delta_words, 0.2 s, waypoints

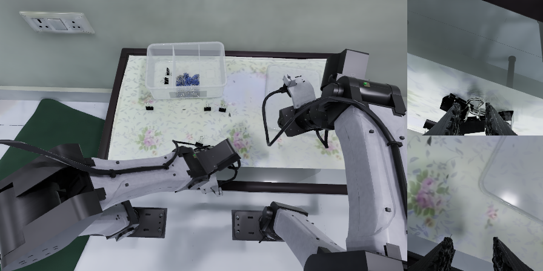R 219 499 243, -11 94 33, 95 0 31, 34. L 12 643 196, 12 87 48, -96 23 -17, 22. Camera 662, 0 93 38, 100 0 0

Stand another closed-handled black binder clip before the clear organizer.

R right 0 tipaway 0 open 1 L close 17
